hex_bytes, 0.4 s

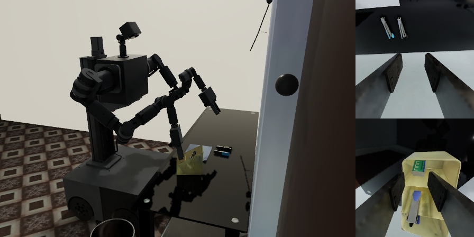R 17 676 1269, 20 95 -22, 7 21 97, 35. L 254 545 1623, 53 82 -20, 36 0 93, 34. Camera 775, 0 34 94, 100 0 0

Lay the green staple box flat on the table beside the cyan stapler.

86381D8ED85B80E7FC9358008008008008008009C8
